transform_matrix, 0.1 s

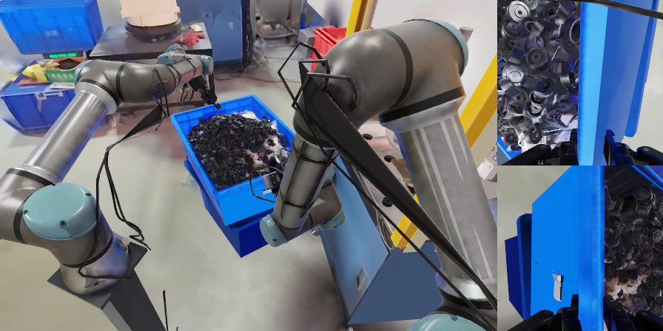R 490 61 561, 46 53 -71, 48 53 70, 30. L 839 449 566, -5 -67 -74, 52 62 -59, 29. Camera -193 -134 1236, 69 29 -66, 38 -92 0
right matrix: -0.748 0.476 0.463 0.490 0.664 0.533 0.525 0.061 0.004 0.700 -0.714 0.561; gripper: 0.030
left matrix: -0.856 0.515 -0.047 0.839 0.409 0.619 -0.670 0.449 -0.316 -0.593 -0.741 0.566; gripper: 0.029

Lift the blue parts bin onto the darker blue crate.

right matrix: -0.754 0.458 0.471 0.494 0.657 0.516 0.550 0.066 0.009 0.724 -0.690 0.569; gripper: 0.000
left matrix: -0.857 0.513 -0.036 0.837 0.398 0.618 -0.678 0.450 -0.326 -0.596 -0.734 0.571; gripper: 0.000
